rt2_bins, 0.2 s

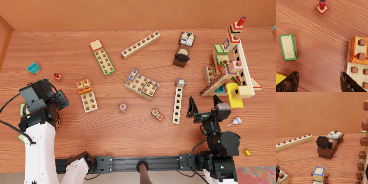R 242 -233 189, 100 8 -4, 8 -99 -10, 96. L 276 376 144, 53 26 -81, 46 -89 2, 52. Camera 60 34 796, 34 -1 -94, -3 -100 0

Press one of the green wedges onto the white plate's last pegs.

0 128 128 128 128 128 128 1 131 141 119 121 144 135 120
